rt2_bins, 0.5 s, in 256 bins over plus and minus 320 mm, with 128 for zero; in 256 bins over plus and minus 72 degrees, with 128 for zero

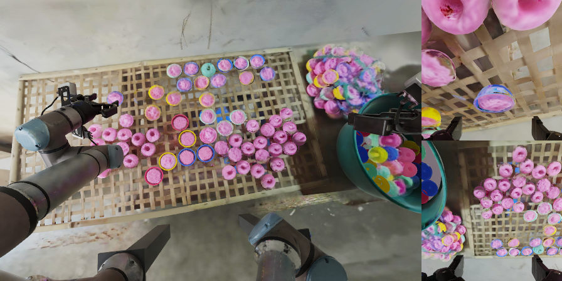R 378 -364 421, 48 2 -88, -1 100 1, 87. L 643 340 70, 67 -30 -68, 42 91 0, 88. Camera 262 -2 800, 24 -6 -97, -10 -99 4

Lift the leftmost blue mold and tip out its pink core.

0 128 128 128 128 128 128 1 134 125 117 128 128 127 116
